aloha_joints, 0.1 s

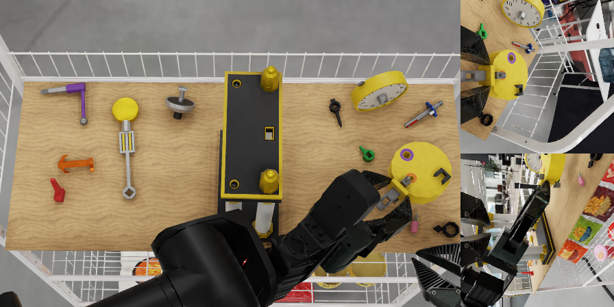R joints -46 -88 88 -121 119 15 -8, 423 -193 188, 60 72 -35, -77 64 1, 8. L joints -51 13 -81 -77 62 20 14, 541 -189 77, 53 -68 -51, -77 -64 3, 28. Camera 238 30 1025, 35 0 -94, 1 -100 0
[-0.894, 0.227, -1.411, -1.341, 1.082, 0.356, 0.238, 0.30, -0.796, -1.540, 1.528, -2.109, 2.072, 0.254, -0.142, 0.08]

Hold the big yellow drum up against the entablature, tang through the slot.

[-0.840, 0.299, -1.370, -1.487, 1.157, 0.359, 0.307, 0.00, -0.796, -1.540, 1.529, -2.109, 2.073, 0.255, -0.143, 0.53]
